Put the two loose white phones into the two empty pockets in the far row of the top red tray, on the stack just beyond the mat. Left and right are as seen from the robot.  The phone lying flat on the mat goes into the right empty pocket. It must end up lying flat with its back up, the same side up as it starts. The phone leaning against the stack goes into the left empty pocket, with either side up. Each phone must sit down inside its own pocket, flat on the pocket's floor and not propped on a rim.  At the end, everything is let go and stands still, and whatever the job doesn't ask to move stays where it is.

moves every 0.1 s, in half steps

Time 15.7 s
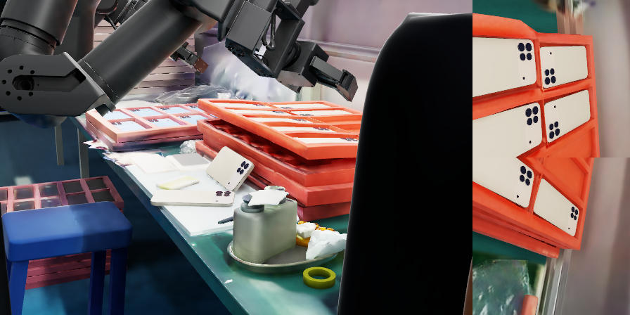C516 R541540485563558551564499423107e433533442 L483545611576561523529500404107e373536578

R489506506499490502485
R477512515497478503485
R451526526493458506488
R431536535490440509500
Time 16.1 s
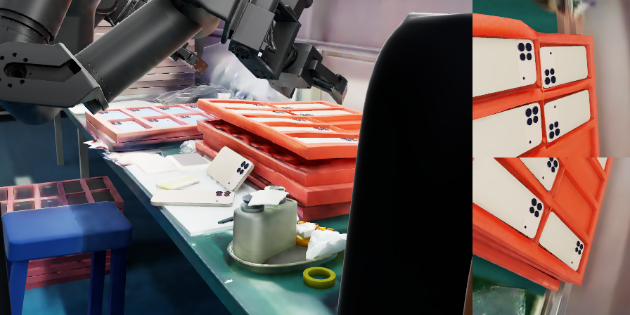C516 R537541489553559561576498435092e432529436 L483545611576561523529500404107e373536578

R419546537487432510500e510438407
R416546540486430509500
R418550539484430507500
R419550542485428505500
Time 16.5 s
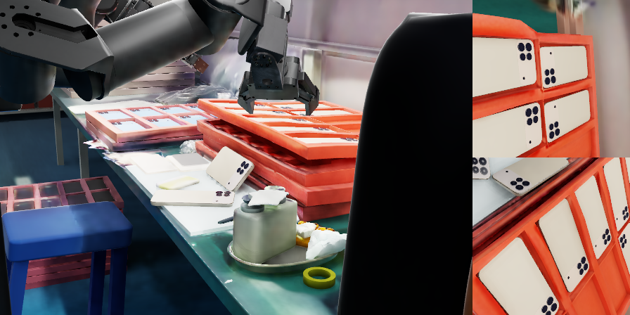C516 R518551499511568573599499486092e440517418 L483545611576561523529500404107e373536578

R422554541486428503500
R426554542487428501500
R432556542487428499500
R436558544488428498500
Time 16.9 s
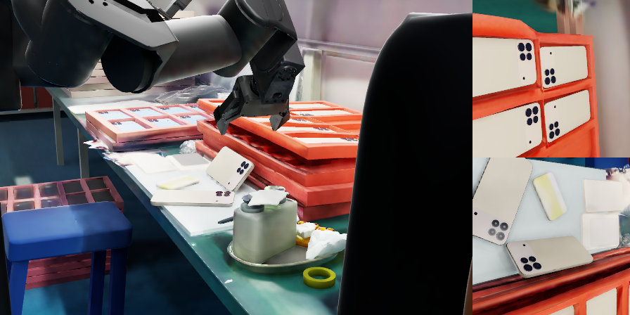C516 R503561508475574562593499538092e456512414 L483545611576561523529500404107e373536578

R440562543491428496500
R442564544493428495500
R448568544493428495500
R453570548495428496500
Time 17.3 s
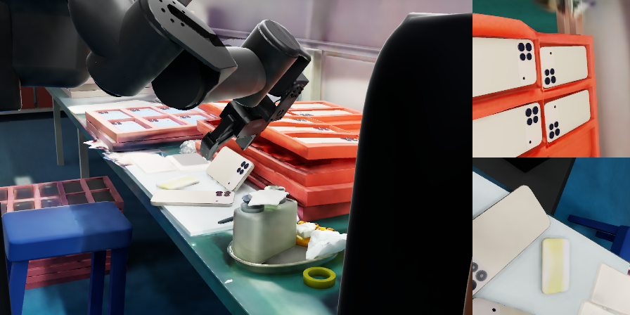C516 R491575516451578538561500579092e472517424 L483545611576561523529500404107e373536578

R457570550496428494500
R458570548497430492500
R464558542498440493500
R469548535500450496500e547512578
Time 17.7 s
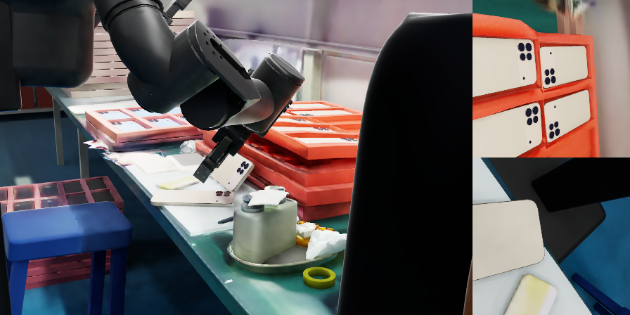C516 R483587524443581514523500597092e480525441 L483545611576561523529500404107e373536578

R481532522499466497500e542498551
R490522513499478497500
R497510507501492498500
R499504502
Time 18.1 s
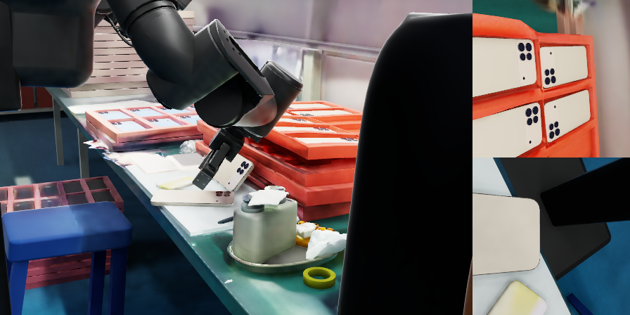C516 R480592527443582504506500600092e485525449 L483545611576561523529500404107e373536578

hold
hold
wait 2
R489512500
R478522500497498501500
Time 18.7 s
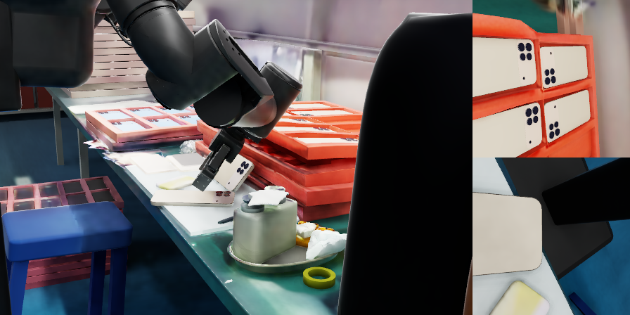C516 R481593527444582504506499600092e485525449 L483545611576561523529500404107e373536578

R473524498
R479518498e504496500
R486514497e510492495
R494512498
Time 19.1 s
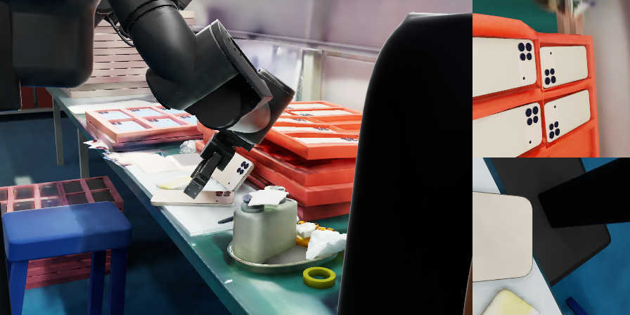C516 R476597526443582503505500600092e485525449 L483545611576561523529500404107e373536578

R496510500
R496512500
R496512500
R494510500
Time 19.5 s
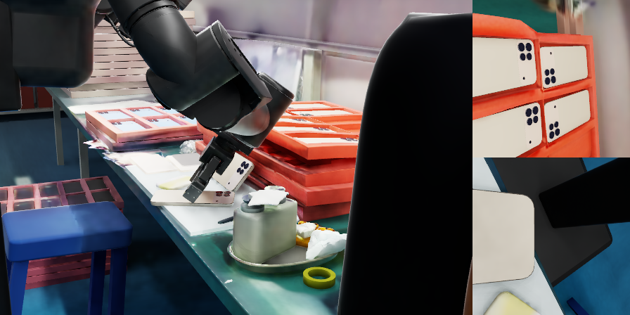C516 R476599526443582503505501600092e485525450 L483545611576561523529500404107e373536578

R494508500
R496508500
R497506501e508494501
R498504499500500500475e509494499
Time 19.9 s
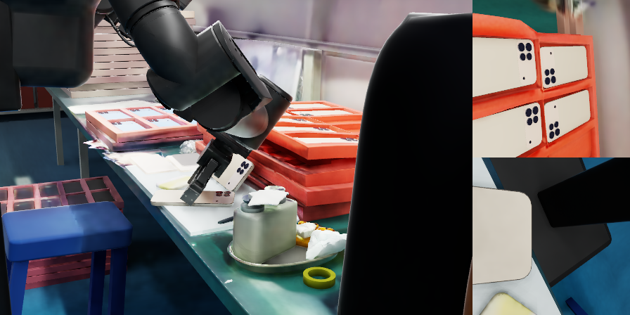C516 R475600527442582503505500600089e485525450 L483545611576561523529500404107e373536578

R503502499500500500475
R502500501500500500481
R500500500500500500489
R500500500500500500489
R500500500500500500489
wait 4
R502480501500502500490
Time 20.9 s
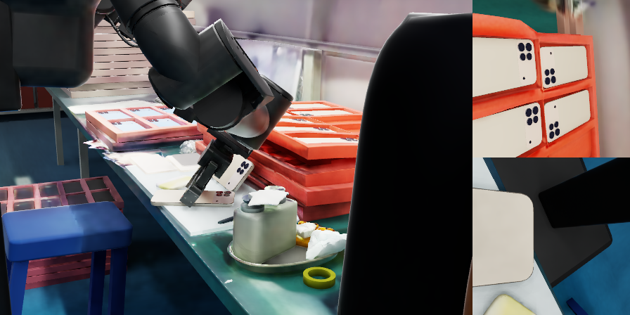C516 R475600526443582503505501600079e486525450 L483545611576561523529500404107e373536578

R502460501500504500490
R513420501501530503490
R523390502502556505490
R530376499504566506490
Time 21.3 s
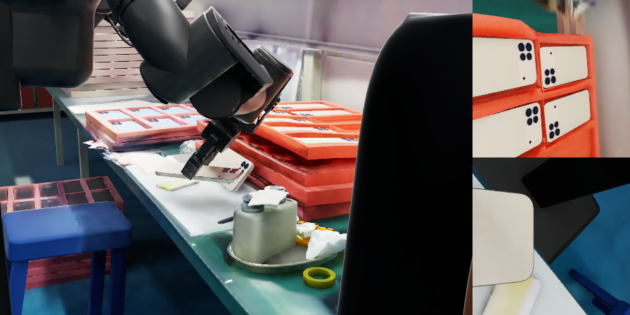C516 R479583527443580519533501594079e484520438 L483545611576561523529500404107e373536578

R528376500504568506490
R537390504505570504490
R542402508507570503490
R555422513507572505490
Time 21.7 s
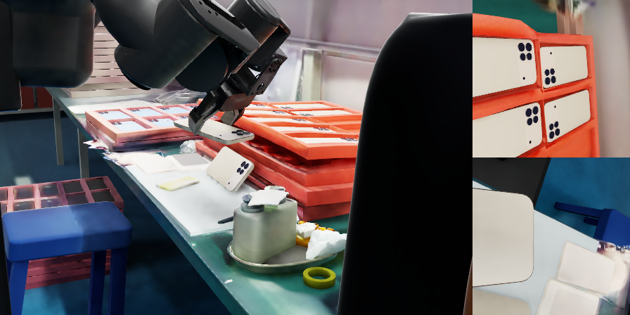C516 R486564529456578545572500570079e479514425 L483545611576561523529500404107e373536578

R564436518505570504490
R577454528507572503490
R583466534510572502490
R592482538508572501490
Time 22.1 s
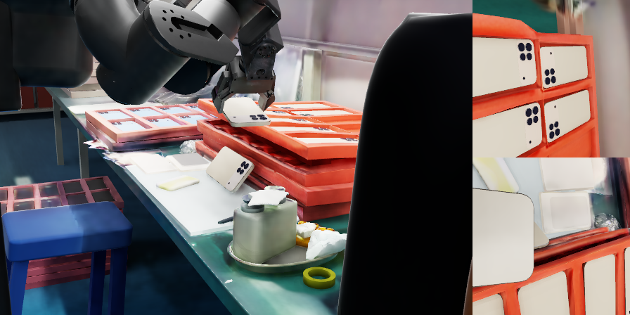C516 R505555534488575565599500517079e471521429 L483545611576561523529500404107e373536578

R600490545508570501490
R609494551507570498490
R616500554504572500490
R616504560502568501490
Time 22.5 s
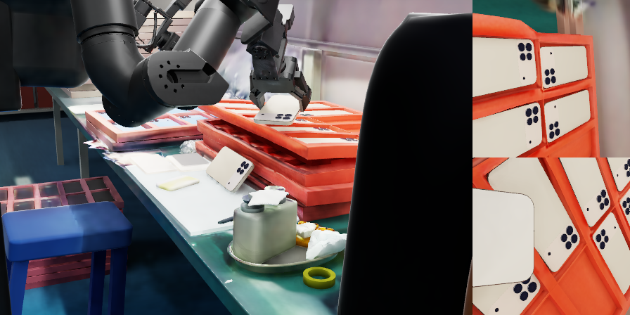C516 R528556543524573564594499465079e468533452 L483545611576561523529500404107e373536578

R619508563499566502490
R620512566496562505490
R618514567495560507490
R618516565495556509490
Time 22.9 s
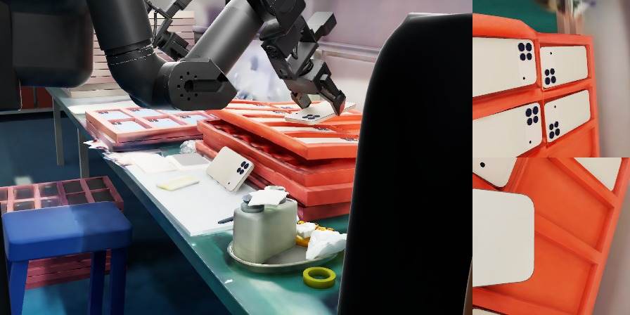C516 R550560555546576545571499430079e472534483 L483545611576561523529500404107e373536578

R623518559493556512490
R627518549493558512490e620422549
R627514549494560515490e621408553
R603510534494552515490e598418545
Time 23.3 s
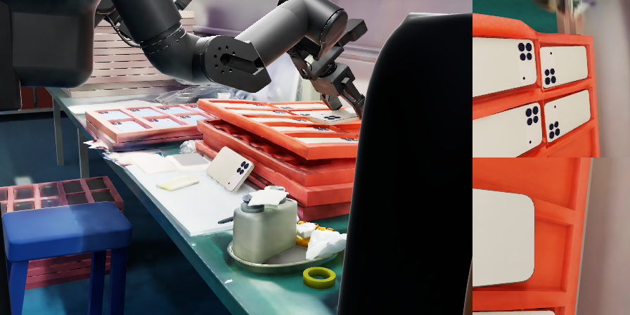C516 R568564564552580529549500413079e487525491 L483545611576561523529500404107e373536578

R571506517494536510490e569434533
R532498506497512503490
R507498503
hold
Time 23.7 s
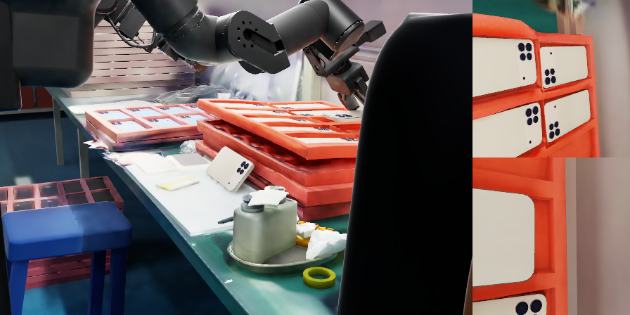C516 R574564566552583522539499408079e494518495 L483545611576561523529500404107e373536578

hold
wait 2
R516508508501500503490
R528516515
R534516513497500503490
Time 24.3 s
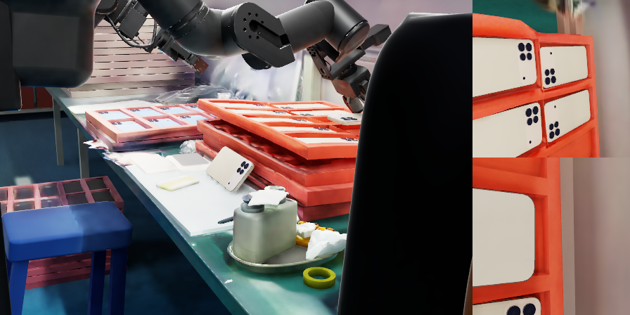C516 R577566567551583522539500408079e497515496 L483545611576561523529500404107e373536578

R525512514e534458511
R521506512e530462505
R522508500496500500490
R513506501
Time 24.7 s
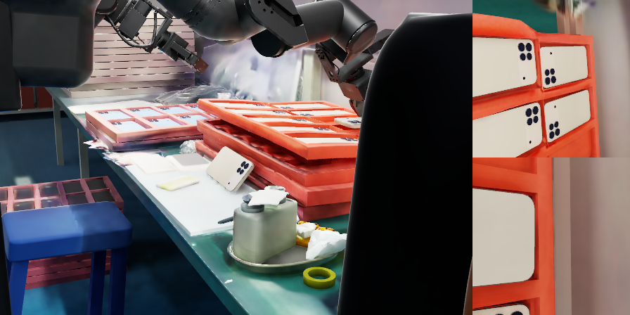C516 R582569569549584521539500408079e502508498 L483545611576561523529500404107e373536578

R507504503
R504506506
R503508503
R505508504e512486496
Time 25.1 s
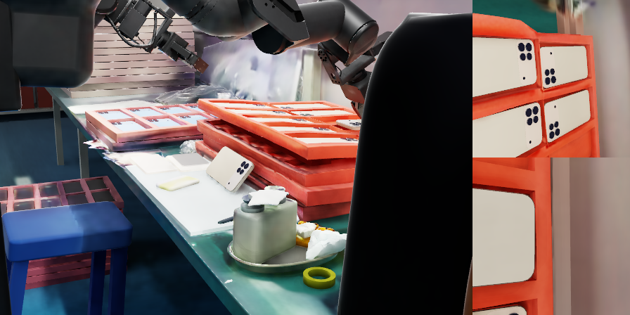C516 R583570569549585521539500408079e503506499 L483545611576561523529500404107e373536578

R505508504e514482497
R510508495
R505504498
hold
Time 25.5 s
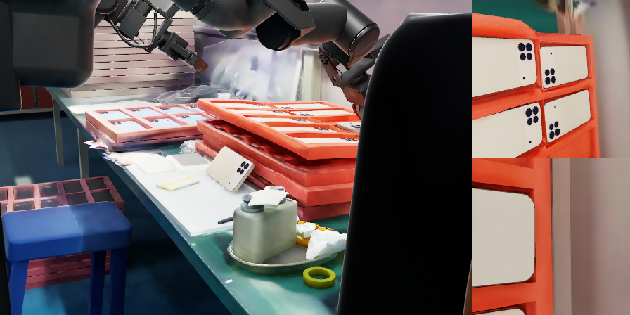C516 R584572570549585521539500408079e504503499 L483545611576561523529500404107e373536578

hold
hold
R499498502500500500514
R499498502500500500511
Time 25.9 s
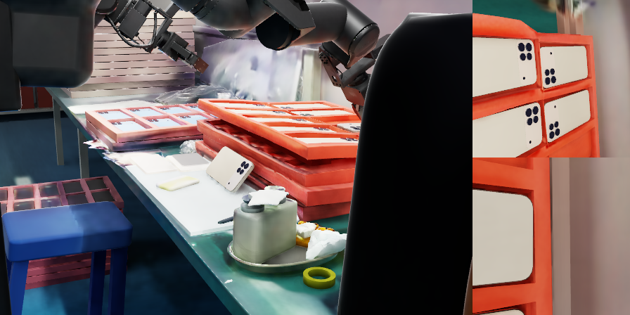C516 R584571570549585521539500408083e504503499 L483545611576561523529500404107e373536578

R500500500500500500509
hold
hold
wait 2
R494486498
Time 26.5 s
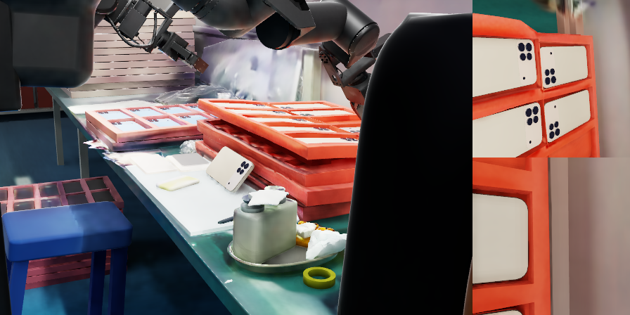C516 R583571570549585521539500408089e504504498 L483545611576561523529500404107e373536578

R491468496500498500500
R453462477503480493500
R416464457504466484500
R386482439503458482460e465582343 Le489494524
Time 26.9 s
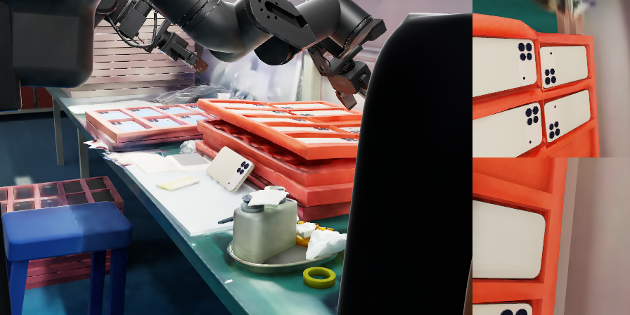C516 R576563566551582528550499413089e502512486 L483545611576561523529500404107e373536578

R378484440505454482460e462554344 Le487492529
R378486440505452482460 L492510503504508506460
R376488439504452484460 L493514491503516508460
R376492437499452487460 L487530478511534517460
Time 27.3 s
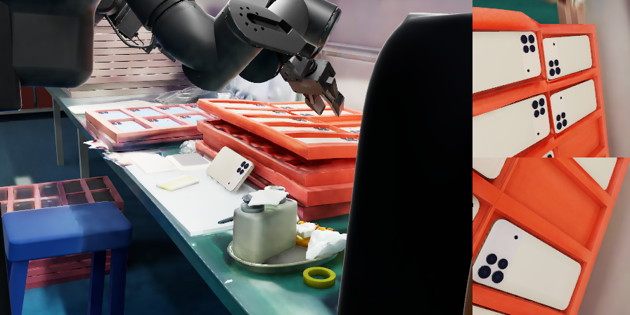C516 R549559553547573550578493437030e495518452 L482547609576563516519502402073e370533588

R379494436496450488469 L483542466514550525460e470442645
R380496434492450488484 L480550462520558527460e474416666
R379498430487450489500e477446399 L478552468527560525460
R379502430479448488500e481442416 L479556460527562523466
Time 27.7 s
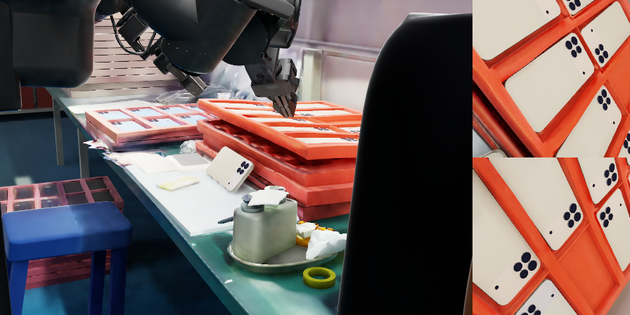C516 R528557542535572559592484465003e491509431 L479555602568573499482515403027e366520613

R380506428475448486500 L482558457528562522480
R394532437470444482500 L489566457532560517492
R404558443466444478500 L496570455534560513500
R440592472467454481500 L508582452532558510500
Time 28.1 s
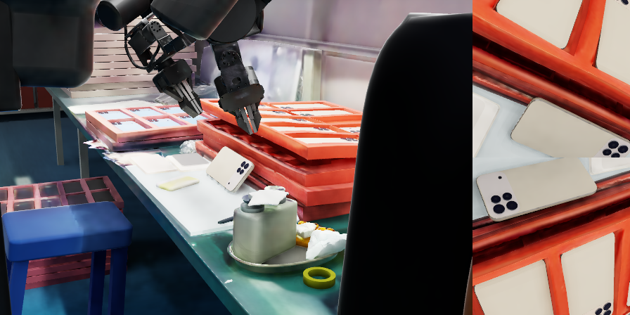C516 R509563529525580554594466507003e491498421 L478568593555583489440530426003e377506633

R472616500470462482500 L524590454533556504500
R498610512478474485500 L529586458525548501500
R502592511483482489500 L526576467521538502500
R508560507488490491500e503528531 L521552485513522499500
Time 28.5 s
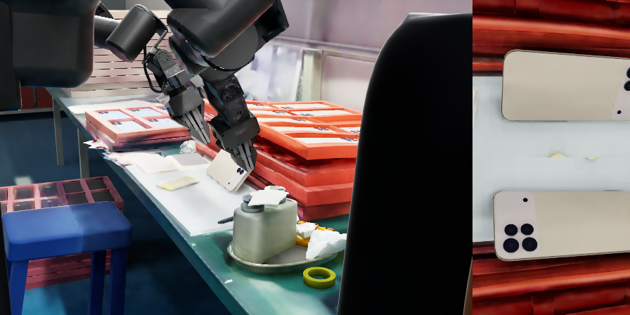C516 R507583530525585546586459531003e495505430 L483584584549586487418541460003e392510634

R502540505493494495500e499520519 L514534492507512498500
R497520501 L507516505
R498508499 L502506507
L501502509
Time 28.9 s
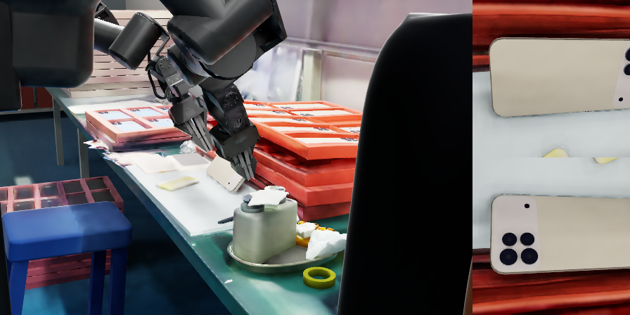C516 R507588531525586544584458535003e495507432 L485588582548586487416542467003e395512633

L501502509
L501502509
L502502507
L500500504
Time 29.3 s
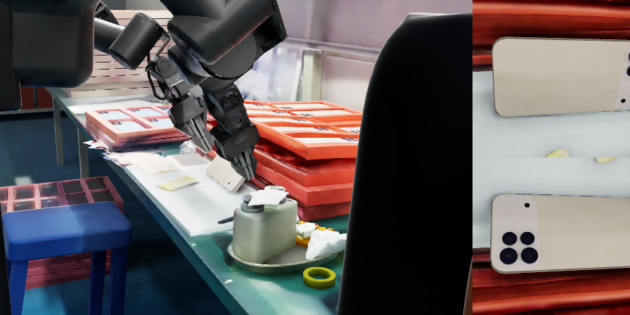C516 R507588531525586544584458535003e495507432 L485588583549586487416542466003e395512633

hold
hold
hold
hold
R502518507 L512516496
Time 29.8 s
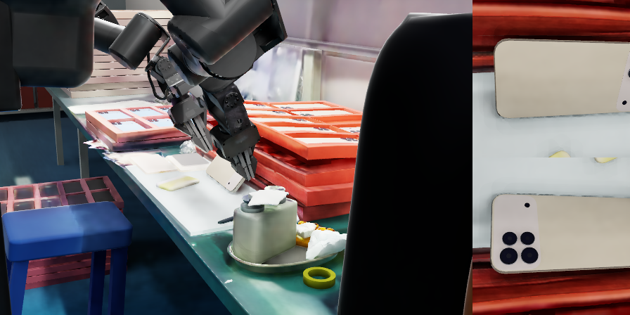C516 R507588531525586544584458535003e495507433 L485589583549586487416542465003e395512633

R505536515500498500500 L523532492498498499500
R502536516 L521532491
R502526511 L513524490
R497512518 L508514484
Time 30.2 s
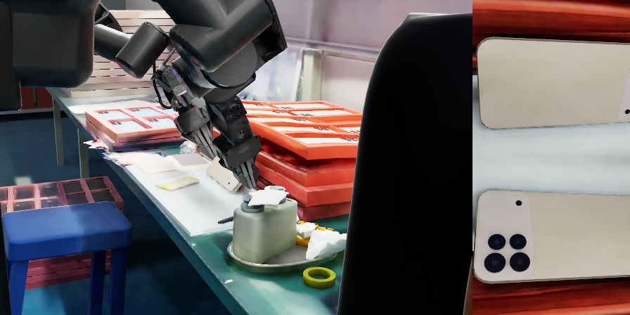C516 R508594534525586544583458535003e495510436 L489593581550586487417543464003e398515631

R492504521 L509506478
R487498510499500504500 L500502483499500504500
R486496503498498506500 L493498484497500507500
R479494488497500514500 L489494472493504512500
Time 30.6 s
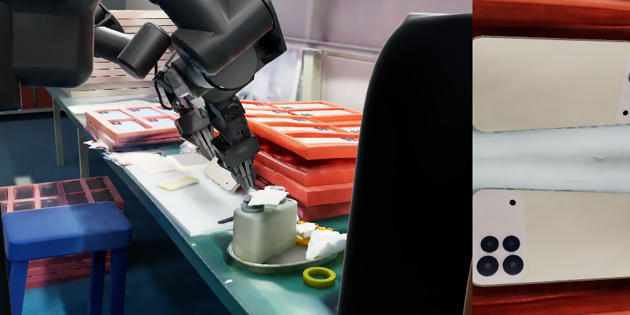C516 R506595534523588542585461536003e495511438 L488594580546588487415539463003e400517629

R478492474495502518500 L492492460492506516500
R481488460495508519500 L499490448491510518500
R480488452494512521500 L504488439491514518500
R478488446495514519500 L509490437491518518500
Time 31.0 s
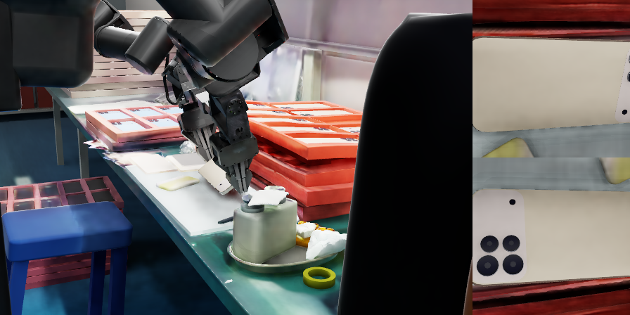C516 R503593524513593536592475531003e494507432 L488593571532592479409524467003e408518628

R474490445496516520500 L510492435491520518500
R469496443498520521500 L511496433493522519500
R469498441498520521500 L509500433495522519500
R463502445498520523500 L503506432494524521500
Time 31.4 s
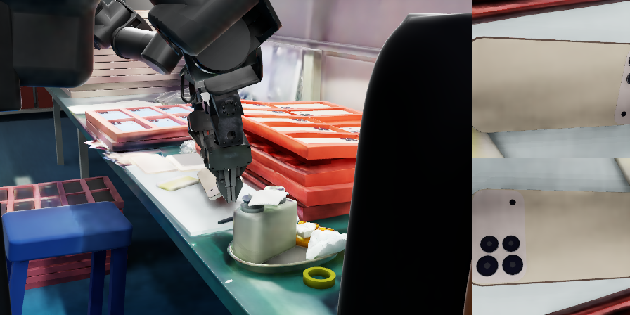C516 R497594511503595531598491518003e490503424 L489593559515595472402509480003e419519624

R465504452498518521500e469488464 L498508439495522519500
R477502476501512513500e475496477 L498504461498514512500
R472504483501510513500 L493506467498512510500
R470506484503510514500 L489510468497512514500
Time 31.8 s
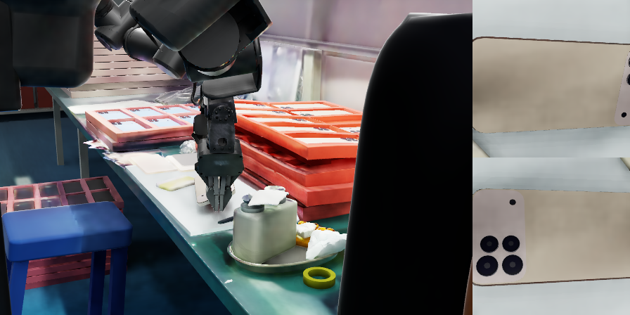C516 R492595504497596529599500510003e486502419 L489594553504595470401501488003e427519620

R474508484502508511500 L488510465498512512500
R479508492501506509500 L489510472498510510500
R482506497503506508500 L489510479498508510500
R485504501503504508500 L489508483497506507500
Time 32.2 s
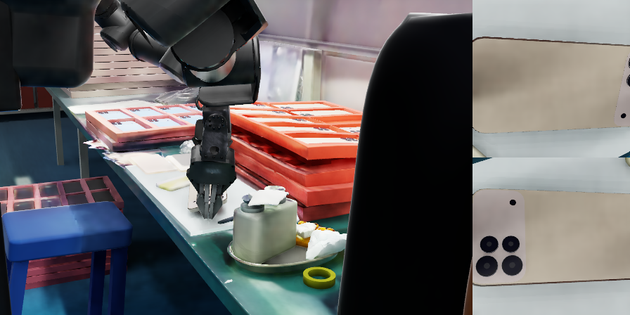C516 R488598500491595529600508504003e484501417 L487597549494595470400492494003e431519617

R490502503 L491504484498506506500
R493502506 L490506487
R493504508503500503500 L492508488
R495502509 L493506491
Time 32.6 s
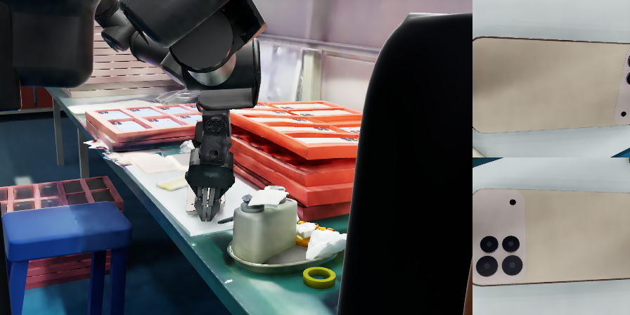C516 R487599500489595529599510504003e483500417 L487598549492595470401491495003e432519617

R496500505 L494502493
R496498499 L493500497
R498498495 L493500502
R497500492 L495500502
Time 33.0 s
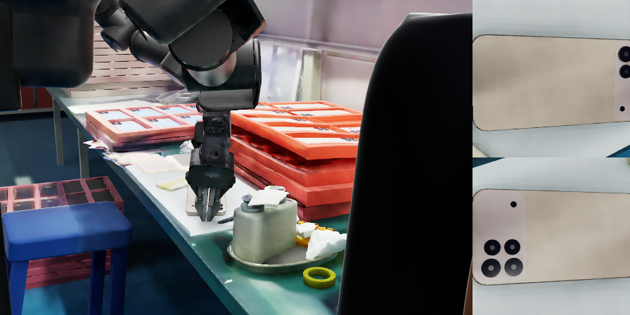C516 R487599499489595530599510504003e483500416 L486598549492595469401491496003e431519617

R495500496 L495502502
R495500496 L496502500
hold
hold
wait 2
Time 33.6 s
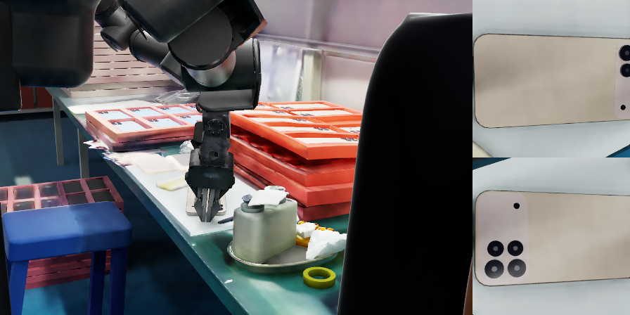C516 R487599499489595531599510504003e483499415 L486598549492595469401490496003e431519618

hold
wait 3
R503478499501500498500 L498488499498500499500
R503456497503500497500 L498476499495498496500
R518414486510506491500 L502466473482498491500
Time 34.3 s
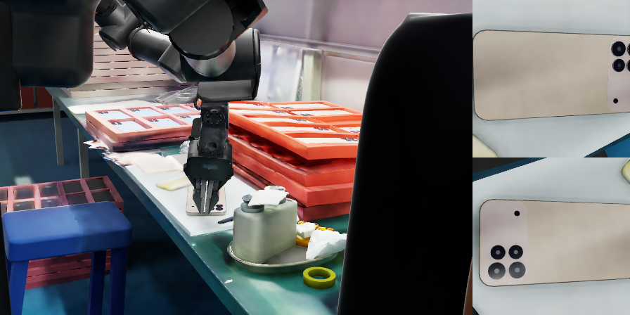C516 R486594499489594531599510504003e483496414 L485596549492594467400491497003e430518619

R530382473515510489500 L504464446472498489500
R552374454520514488540 L501478425468498490540
R564380446523518490540 L504492418469496492540
R563404438517518489540 L502502428474496496540
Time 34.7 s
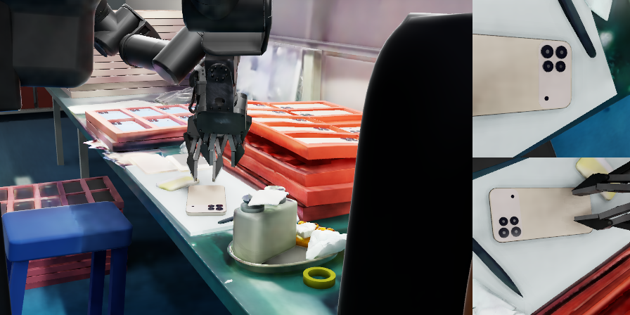C516 R496567491500588548600503494037e482460405 L485591533500584446400497496038e424523617

R551422445514516492540 L505502442478498496540
R534446462510512495540e485406516 L505502465486498497540
R526468472504508495534e492442514 L504500478492498499535
R510488487501504498519 L504500491496500499520
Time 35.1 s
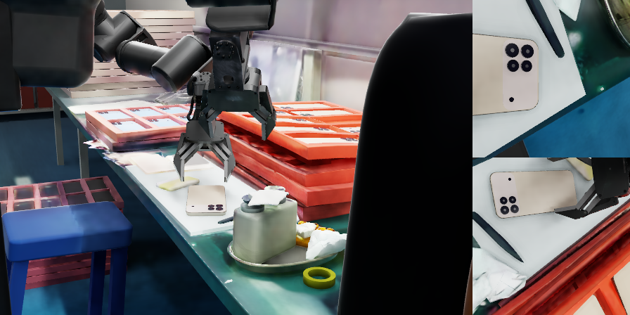C516 R502557485506584554599501487084e479441407 L485592526501579438400498496086e423526614

R505498493500502500508 L503500497499500497509
R503502497 L504500501
R503502497
hold
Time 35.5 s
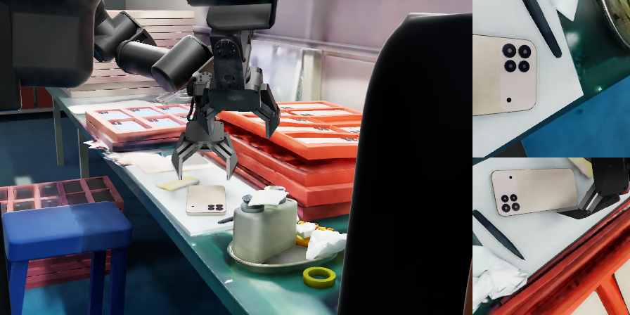C516 R503557484507584554599501487089e479441408 L485592526501579438400499496091e423526613

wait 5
L504512491
L505522481
L502524477501500498500
L499522480
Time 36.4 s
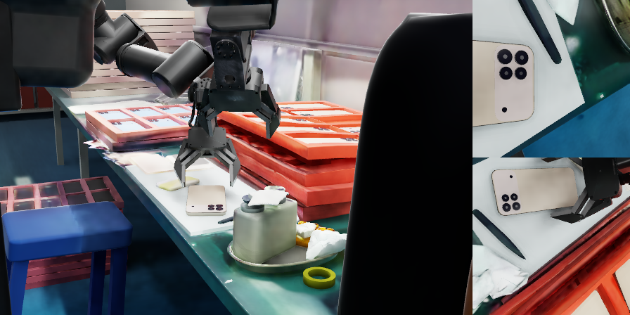C516 R503557484507584554599501486089e479441408 L487595523504579439400501496091e424527611

L497514486
L497512490
L497514492
L497516492
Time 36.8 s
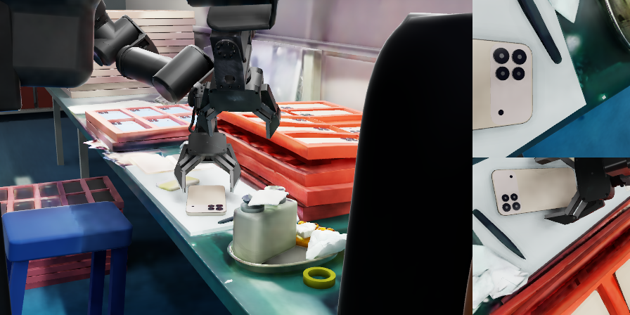C516 R503557484507584554599501486089e479441408 L488597522504579439400501495091e424528609

L497514492
L497514492
L496510494
L495508496
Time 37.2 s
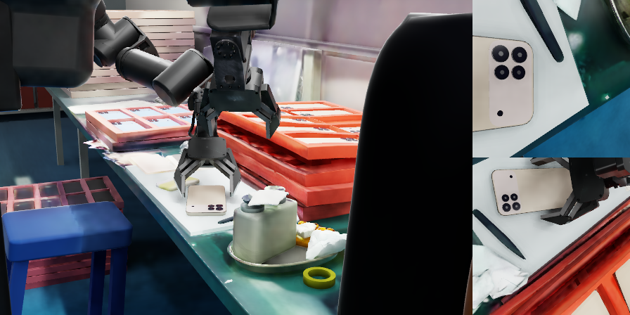C516 R503557484507584554599501486089e479441408 L487599521503579439400501496091e425528608

L496504499500500500475
L496504499500500500475
L496502499502500501481
L496502499502500501489
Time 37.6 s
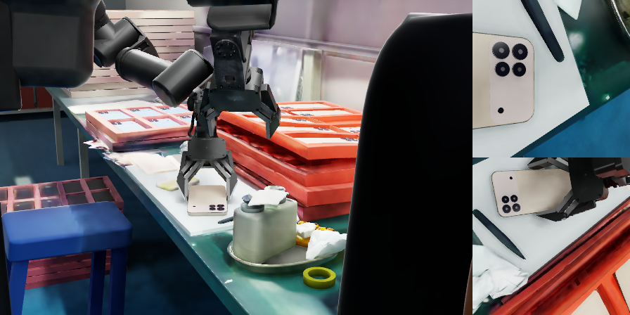C516 R503557484507584554599501486089e479441408 L487599521504579439400501495078e424529608

L498502499500500500489
L498502499500500500489
hold
hold
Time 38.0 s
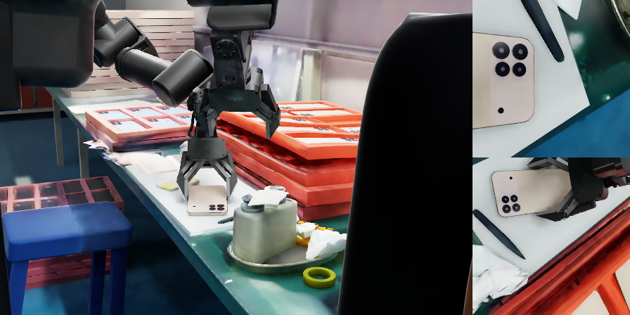C516 R503557484507584554599501486089e479441408 L487600521504579439400501495079e424528608

hold
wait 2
L497482501
L497462501
L497418518496492500490
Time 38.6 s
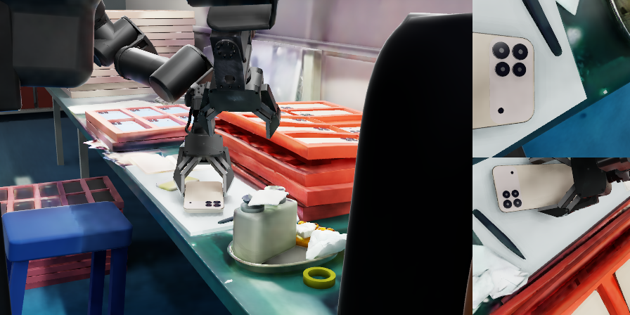C516 R503557484507584554599501486089e479441408 L485595522503579439400500494078e423528610

L501382537492482499490
L502368550491478496490
L498366551489478496490
L512372563489466496490
